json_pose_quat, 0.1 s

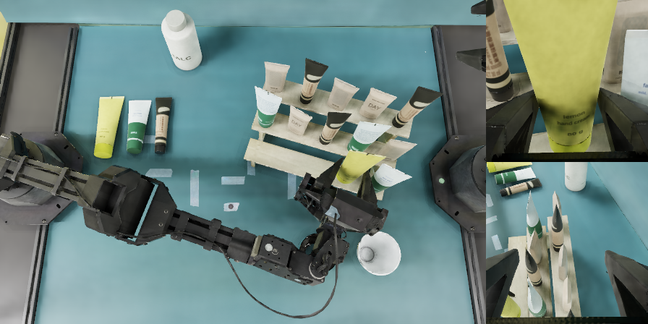R 90 -254 404, 33 80 -50, 92 -39 0, 62. L 0 -182 122, 88 -42 -24, -43 -90 -1, 42. Camera -173 -2 778, 27 3 -96, 2 -100 -3
{"right": {"position": [0.090, -0.254, 0.404], "rotation": [0.277, -0.723, -0.479, -0.414], "gripper": 0.062}, "left": {"position": [0.000, -0.182, 0.122], "rotation": [0.132, 0.767, -0.177, 0.603], "gripper": 0.042}}

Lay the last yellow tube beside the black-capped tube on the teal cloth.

{"right": {"rotation": [0.276, -0.723, -0.479, -0.414]}, "left": {"position": [-0.002, -0.180, 0.124], "rotation": [0.133, 0.767, -0.176, 0.602], "gripper": 0.030}}
